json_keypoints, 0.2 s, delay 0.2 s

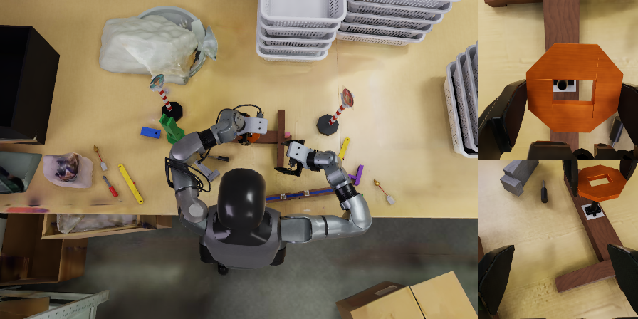R 238 -101 144, 14 81 -57, 98 -20 -4, 81. L 320 10 104, 5 -37 -93, -100 0 -6, 70. Camera -48 9 1340, 21 2 -98, 10 -100 0
{"right": {"points": [221.3, -198.3, 212.0, 189.0, -91.3, 145.5, 287.6, -111.1, 141.8]}, "left": {"points": [313.5, 53.4, 215.6, 275.1, 9.5, 101.5, 364.8, 9.5, 106.7]}}

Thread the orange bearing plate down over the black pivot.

{"right": {"points": [221.4, -198.2, 212.2, 188.5, -91.0, 145.7, 288.2, -111.2, 141.9]}, "left": {"points": [330.2, 53.3, 201.8, 306.5, 14.1, 88.2, 355.2, 16.3, 87.7]}}
